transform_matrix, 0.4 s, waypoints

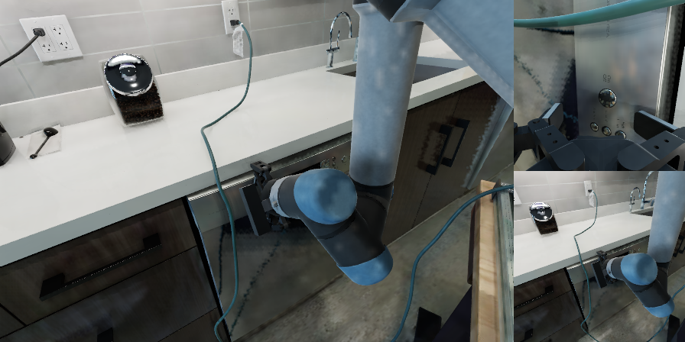R 533 75 -105, 72 -37 -59, 52 -27 81, 85. Camera 236 441 285, 53 -65 -55, -81 -59 -9
matrix: 0.462 0.525 0.715 0.533 0.887 -0.273 -0.372 0.075 0.000 0.806 -0.591 -0.105; gripper: 0.085

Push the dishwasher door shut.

matrix: 0.461 0.526 0.715 0.536 0.887 -0.273 -0.372 0.072 0.000 0.806 -0.592 -0.105
